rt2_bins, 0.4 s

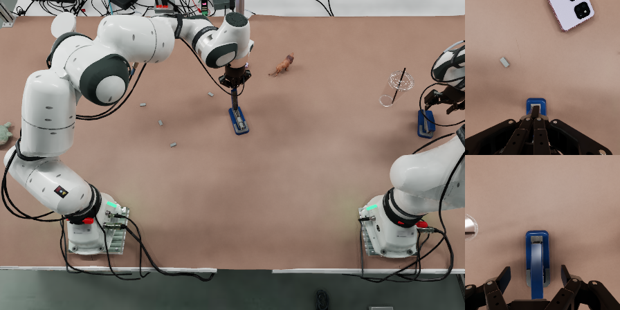R 397 -778 83, 0 0 -100, -22 -98 0, 80. L 476 27 113, 1 1 -100, 29 -96 0, 1. Camera -286 19 1137, 42 1 -91, 1 -100 -1

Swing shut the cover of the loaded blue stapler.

0 128 128 128 128 128 128 26 102 119 126 128 128 128 255
